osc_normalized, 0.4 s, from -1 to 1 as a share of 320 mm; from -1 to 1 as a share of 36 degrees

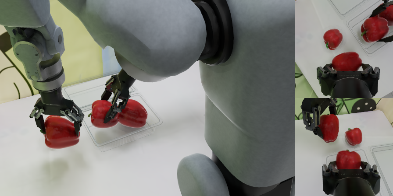R 380 199 99, 9 55 -83, 99 -17 0, 74. L 334 330 114, 6 -3 -100, -53 -85 -1, 89. Camera -358 402 761, 71 -33 -63, -42 -91 0

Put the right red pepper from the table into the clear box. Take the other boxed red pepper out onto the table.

[0.002, -0.001, -0.095, 0.000, 0.000, -0.001, 0.35, -0.005, 0.001, -0.137, -0.022, -0.011, -0.006, 0.04]
